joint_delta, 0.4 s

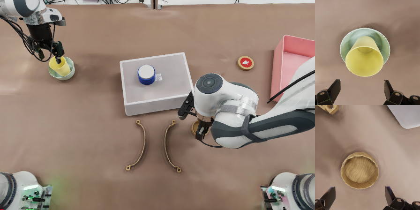R joints 13 12 37 -146 -18 143 7, 243 -220 48, -10 -19 -98, 86 -50 1, 84. L joints -28 28 21 -104 -8 108 11, 526 460 130, -36 10 -93, -25 -97 -1, 74. Camera 19 -15 867, 37 1 -93, 0 -100 0

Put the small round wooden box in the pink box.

R526561463517441533546501 L500500500500500500500499
